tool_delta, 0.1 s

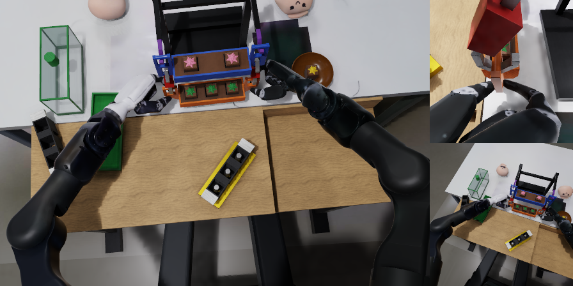R 88 954 370, -74 66 -12, -12 4 99, 7, tips -4 100 166, -3 128 181, -15 93 120, -33 96 122, -55 97 120. L -106 950 347, 74 67 -3, 15 -12 98, 9, tips 0 116 156, 0 149 166, 8 104 106, 27 105 107, 46 109 109. Camera 1014, 0 97 23, 100 0 0

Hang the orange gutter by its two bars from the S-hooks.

R499500500500500500536t500498501i500506502m500500500 L500500500500500500536t500498501i500504501
